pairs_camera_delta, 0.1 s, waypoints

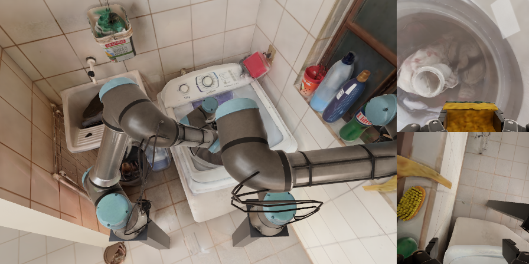R 605 72 799, 3 52 85, -85 46 -25, 88. L 40 -26 1297, -5 31 95, -98 18 -11, 63. Camera 962, -2 -52 -85

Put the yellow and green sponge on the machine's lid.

R: position x=+0 y=+0 z=+0 rotation rx=+0.1 ry=-0.1 rz=+0.2 grip=+1 | L: position x=+1 y=-1 z=-1 rotation rx=-0.4 ry=+0.1 rz=-0.1 grip=+24
